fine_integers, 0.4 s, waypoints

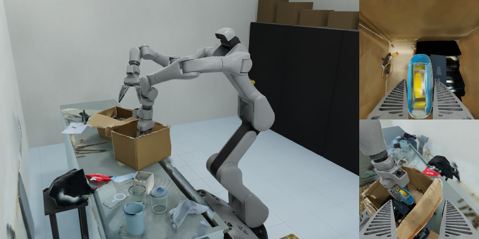R 539 -200 323, 29 60 -74, 91 -42 1, 118. L 507 -38 100, 8 -15 -98, -87 -49 0, 64. Base. Camera 920 1648 885, -33 -88 -34, -93 36 0
53868,-20016,32288,-22115,-14106,-8531,11849,50676,-3794,9997,26234,-15402,2300,6402,0,0,0

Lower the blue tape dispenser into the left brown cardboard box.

53863,-20016,32297,-22116,-14084,-8524,11850,50579,-3846,8395,26247,-15376,2259,7925,0,0,1
